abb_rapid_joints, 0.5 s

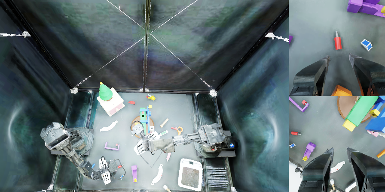R joints 12 17 -27 -16 92 62, -42 3 270, 24 18 -95, 62 -79 1, 21. L joints -52 3 45 49 42 -111, -177 195 48, 19 -50 -85, -93 -37 0, 33. Camera -217 19 1256, 44 -1 -90, 1 -100 2
T_ROB_R: MoveAbsJ [11.7,16.9,-26.8,-15.7,91.5,62.4], vmax, fine, tool0;
T_ROB_R: g_MoveTo 21.2;
T_ROB_L: MoveAbsJ [-52.1,3.3,44.8,48.6,42.3,-111.2], vmax, fine, tool0;
T_ROB_L: g_MoveTo 33.1;

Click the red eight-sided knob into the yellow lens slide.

T_ROB_R: g_MoveTo 20.4;
T_ROB_L: MoveAbsJ [-48.2,8.0,44.7,52.7,36.9,-113.9], vmax, fine, tool0;
T_ROB_L: g_MoveTo 32.5;
